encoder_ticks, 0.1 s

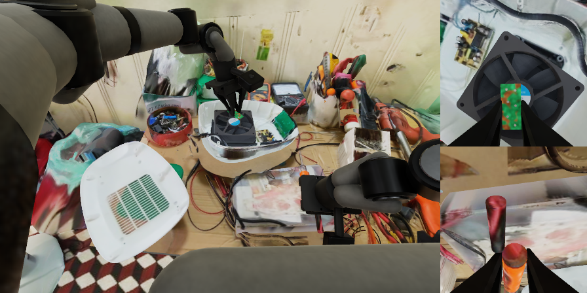R joints -63 86 -94 -149 -71 -11 -55, 297 -136 71, 34 2 -94, 7 100 4, 23. L joints -80 18 -75 -54 13 -31 -81, 535 17 142, -23 -23 -94, -59 81 -5, 18. Torso joints 360. Base. Camera 63 62 500, 69 -1 -73, -2 -100 -1
1326,3030,973,351,1235,1921,1419,23,1142,2248,1197,1431,2198,1699,1127,18,360,0,0,2048

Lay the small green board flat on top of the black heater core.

1247,2977,883,399,1245,1953,1431,0,1159,2241,1197,1443,2182,1699,1141,13,360,0,0,2048
